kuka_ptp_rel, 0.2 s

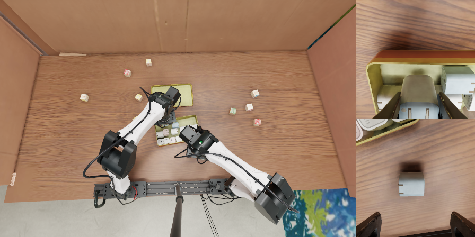R joints 46 81 54 -67 -1 56, 151 -97 93, -1 -1 -100, -19 -98 1, 64. L joints -33 113 86 -65 -1 -41, 311 54 75, -2 1 -100, 14 -99 -1, 29. Camera 65 1 932, 29 -1 -96, -4 -100 0

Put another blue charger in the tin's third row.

R: PTP_REL {A1 -0.02, A2 0.31, A3 -0.49, A4 0.32, A5 0.04, A6 -0.07}
R: GRIP(63.5)
L: PTP_REL {A1 -0.03, A2 0.11, A3 -0.26, A4 0.20, A5 0.00, A6 -0.02}
L: GRIP(19.0)
